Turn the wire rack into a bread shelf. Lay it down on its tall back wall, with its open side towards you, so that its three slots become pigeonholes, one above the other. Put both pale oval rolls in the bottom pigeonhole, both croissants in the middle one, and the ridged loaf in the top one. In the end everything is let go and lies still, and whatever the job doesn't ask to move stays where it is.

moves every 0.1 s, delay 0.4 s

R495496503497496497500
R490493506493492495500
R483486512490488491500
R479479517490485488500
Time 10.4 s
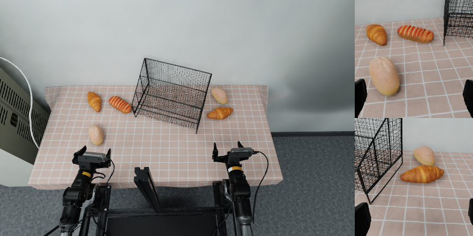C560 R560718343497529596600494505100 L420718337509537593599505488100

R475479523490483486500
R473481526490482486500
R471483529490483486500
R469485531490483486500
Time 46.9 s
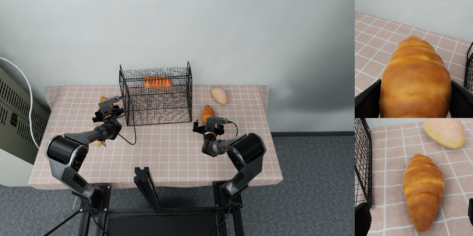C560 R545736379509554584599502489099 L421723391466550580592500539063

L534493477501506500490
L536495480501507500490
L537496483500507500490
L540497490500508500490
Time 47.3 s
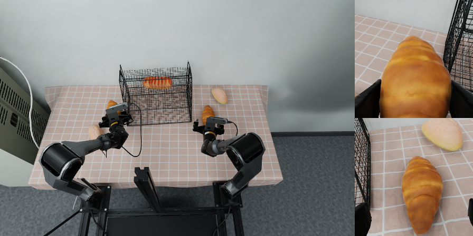C560 R545735380510552585599501488099 L432720383473549583595500531063

L541500496500508500490
L540504499499508501490
L527504500500505501490
L523505503500504501490
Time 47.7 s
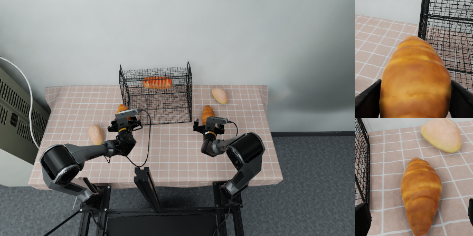C560 R545735380510551585599501488099 L445719377481549585597499523063

L521507505499504501490
L522507506499504501490
L520506505499504501490
L518505504499504501490
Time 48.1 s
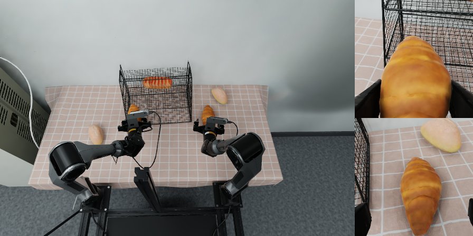C560 R545735380510552585599500488099 L457720377487550586599499515063

L514504502500504501490
L512504502500503501490
L511504503500503501490
L511503504500503501490
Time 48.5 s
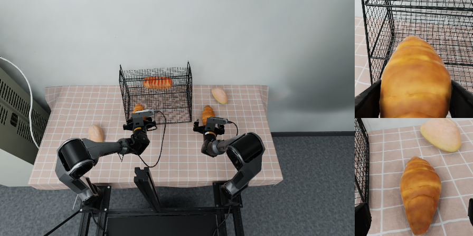C560 R546735380510552585599500488099 L462722379489551585599499513063

L511503505500503501490
L510503505500503501490
L507502504500503501490
L505501502
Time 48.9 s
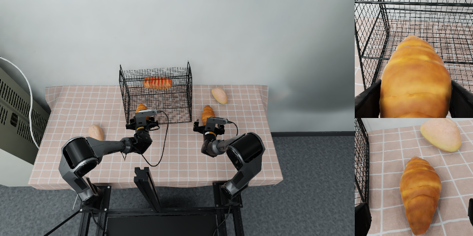C560 R546735379510552585599500488099 L465723380490551585599500512063

L504500501
L503500501
L503500501
L503500501
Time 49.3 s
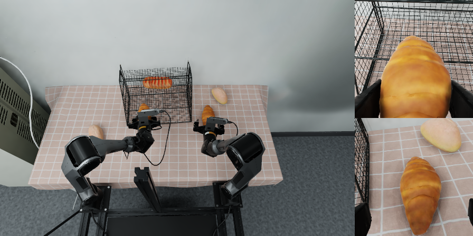C560 R546735380510552585599500488099 L467724381491552585600500510063

L502499501
hold
hold
hold
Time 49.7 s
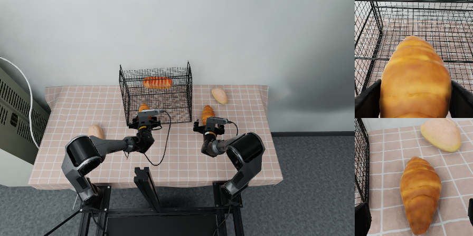C560 R546735380510552585599500488099 L468725381492552585600501509063

hold
R502508510 L500502514
R504516520 L499504528
R505520528500499500500 L498505539
R503519532 L497505542
R502512527 L498504533
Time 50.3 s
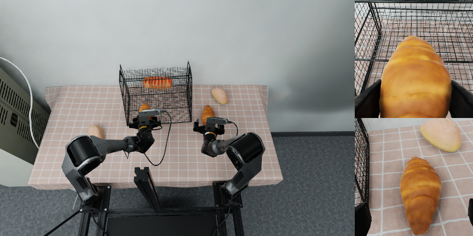C560 R546736380510552585599500488099 L468724382493552585600501508063

R502511525503500502500 L498502533
R502511525503500502500 L498502535
R502510524503501501500 L498501535
R502509522 L497502531
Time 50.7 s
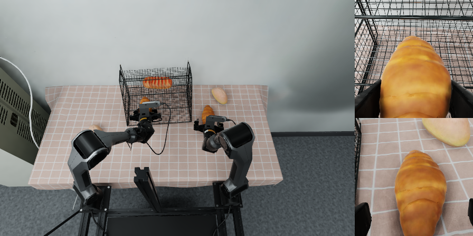C560 R547744386510554583599498490099 L467726394492552585600501509063

R502503516502501501460 L498504525
R502499510502501501460 L498506520
R501496507502501501460 L499504512500500500524
R501496506502501501460 L499503505500500500524
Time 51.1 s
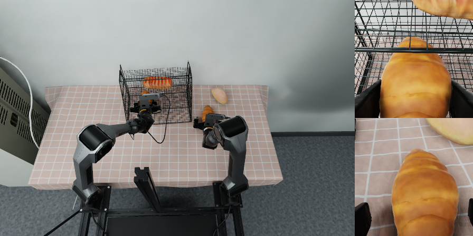C560 R547750392509554584600498490099 L467727406493552585600501508063

R501496506502501501460 L499503501499500500519
R501495506502501501460
R500496505502501501460
R500497503
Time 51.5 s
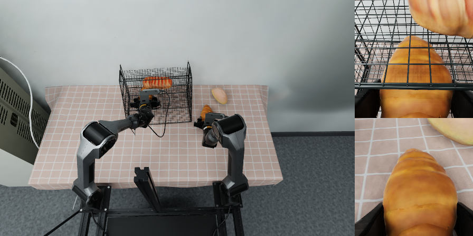C560 R547751394509554584600498490063 L466728412493551585600501508075

R500498502
L500493487
L501485474
L500486476
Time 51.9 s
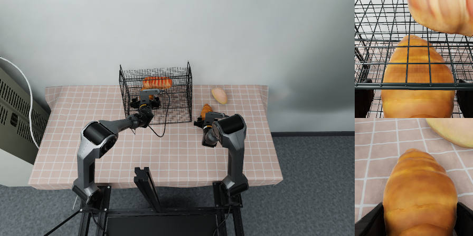C560 R547750395509553584599499490063 L466728412493552585600501508086

R500489499 L500482471501498499514
R499479498 L497481466502497499514
R498475497 L496481464502497500507
R492475490500499499490 L486487464501495500500
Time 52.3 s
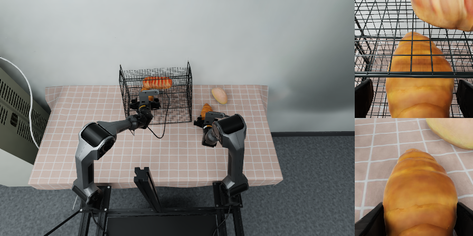C560 R547750395509553585599500489063 L466727408493553585600501507086

R486475483500497498490 L477493464501492500500
R482475478500496498490 L470497463501490499500
R487485480498497498490 L477497473501492499500
R484488478498497499490 L475499475501492499500
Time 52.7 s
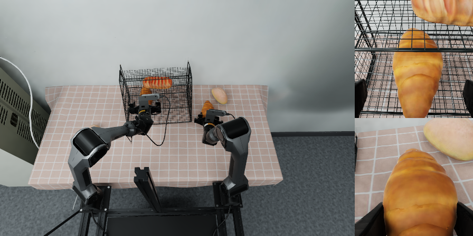C560 R548743396510550586599501488063 L467721399493552585600501508099

R480488475498496499490 L471502473501492500500
R476486471498494499490 L465504469501491500500
R483491477498495499490 L473502477501492500500
R481493478498495499490 L473502478501492499500
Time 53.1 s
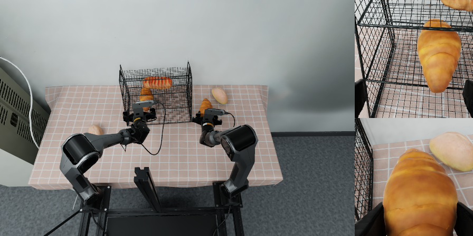C560 R543734392509548588599501490063 L460721389486552585599501516099

R476492478498494499490 L469503476501492499500
R471489476498493500490 L464506471501492499500
R479493481498495499490 L472504478501493500500
R475495486498495499490 L472504478502493500500
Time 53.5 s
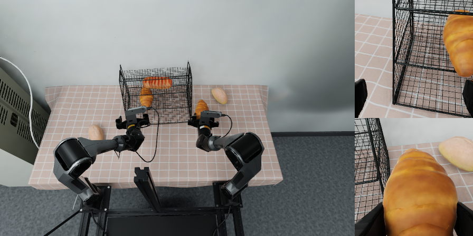C560 R537728386505546588600501494063 L451722381480552583597502523099

R469494490498494499490 L468505477502492500500
R462491492499493500490 L463507473502491500500
R471493494499495500490 L471504480502493500500
R471496497499495499490 L471505480502493500500
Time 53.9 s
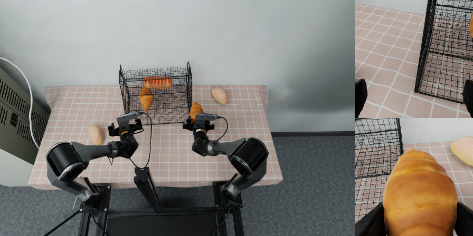C560 R529725380500547588600501499063 L442724373474552581596501529099

R467499499499494498490 L468507478502493500500
R461499500498493498490 L463509476502492500500
R470500499498494499490 L471505482502493500500
R474501500498495499490 L474505485502494500500
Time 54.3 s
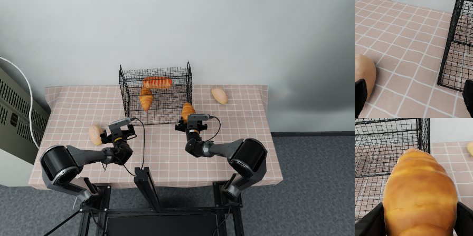C560 R519722378495548588600503504063 L433727366468551580593501536099

R475504500498495498490 L475505486502494500500
R474504501497494498490 L474506486502494500500
R477504500497494499490 L477504489502495501500
R481504499497495499490 L480502492502496501500
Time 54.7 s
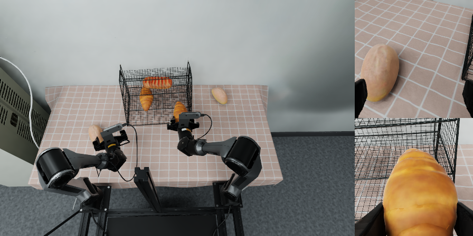C560 R510721378492548587600502508063 L424730360463552577590501543099

R484505498498495499490 L484500494502497501500
R486505499498496499490 L487500495502497501500
R488506500498496499490 L488501496502497501500
R488505500498496498490 L487501496501497501500
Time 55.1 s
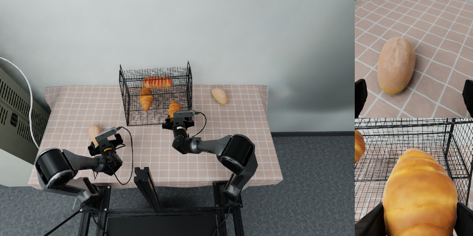C560 R504721380490549587599501511063 L418733356460552575588500547099

R489506501497496498490 L487502495501497502500
R489505501497496498490 L487503495500498502500
R491505500497497499490 L489503496
R493505499498497499490 L492502497
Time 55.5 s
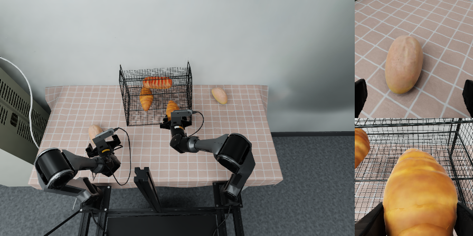C560 R501722381489549586599501512063 L415734354458552574587499550099

R495504498498497499490 L494501497
R495504498498497500490 L495501497
R496503498 L495501497
R496503498 L495501497
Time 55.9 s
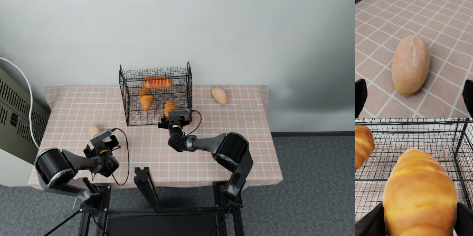C560 R499723382488551585599500514063 L413734354456552573586499551099

R497502498 L496501498
R498501499 L498500499
hold
hold
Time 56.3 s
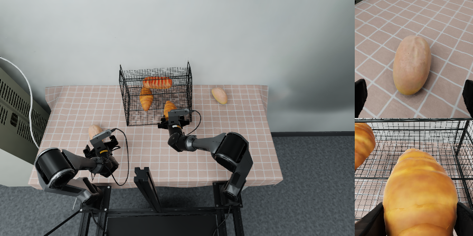C560 R498724381487552585599500515063 L412735353456552573586500551099

hold
hold
hold
hold
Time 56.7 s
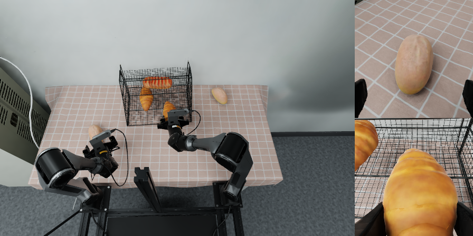C560 R498724381486552584599501516063 L412735353456552573586500551099

hold
hold
R499501514 L495508508
R498503528 L490515516
R496503539 L489521522
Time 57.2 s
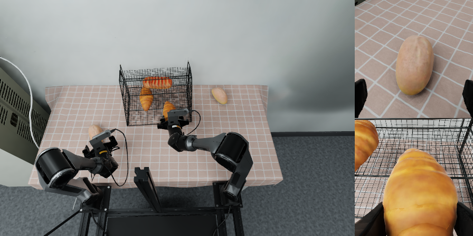C560 R498724381486552584599500516063 L411735353456551573586501552099

R494502543 L491525524
R494501534 L495521519
R494501534 L497518518
R494501536 L496516520
R494500536 L495514520
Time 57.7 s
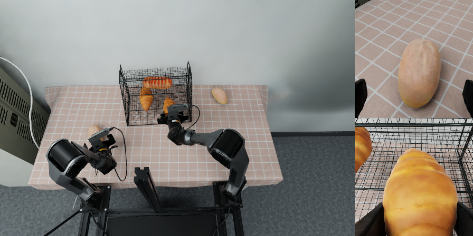C560 R497725390487553584599500516063 L407739357453550573585503553099

R495500532 L496512520
R495502525 L499506514503500499460
R496505521 L501501509502500499460
R497504513500501501524 L501498506502500499460
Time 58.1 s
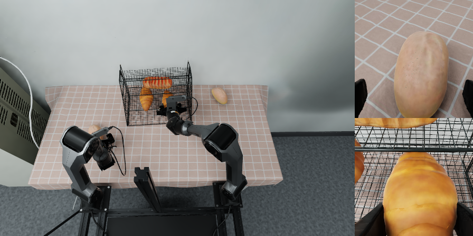C560 R496726402486553584599500516063 L404747362454553572585503552099

R498502507500501501524 L501498505502500499460
R498499502500501501519 L501498504502500499460
R498498502 L502498504501500499460
R499498501 L501498504501500500460
